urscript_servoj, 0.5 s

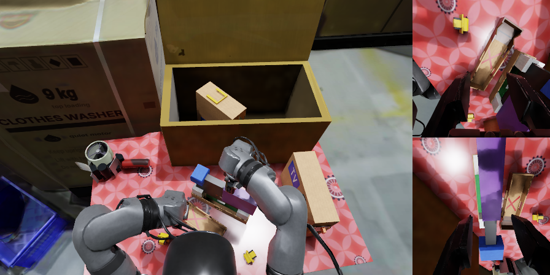R joints -139 -33 124 22 -90 -65 -53, 299 -77 199, -1 0 -100, -87 50 1, 48. L joints -156 46 -128 -33 90 -48 30, 216 84 166, 14 3 -99, 98 -12 13, 45. Camera 3 0 899, 55 1 -83, 0 -100 0
servoj([-2.4265, -0.5737, 2.1565, 0.3766, -1.5667, -1.1363, -0.9275]) # right
rq_move(100) # right
servoj([-2.7231, 0.8069, -2.2330, -0.5693, 1.5682, -0.8331, 0.5175]) # left
rq_move(112) # left

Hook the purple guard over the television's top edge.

servoj([-2.4155, -0.5611, 2.1459, 0.3734, -1.5539, -1.1341, -0.9059]) # right
rq_move(98) # right
servoj([-2.7265, 0.8183, -2.2306, -0.6074, 1.5367, -0.8489, 0.4755]) # left
rq_move(108) # left
